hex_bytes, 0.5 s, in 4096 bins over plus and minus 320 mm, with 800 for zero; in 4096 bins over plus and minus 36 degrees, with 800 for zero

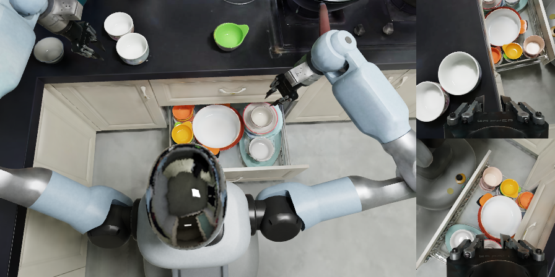R 211 847 411, -32 95 1, -51 -18 84, 28. L -336 750 529, 22 96 14, -13 17 -98, 29. Camera 1645, 0 95 31, 100 0 0

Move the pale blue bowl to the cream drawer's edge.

8A59EC6FD7F46BB8E0B6F800800800800800800B67
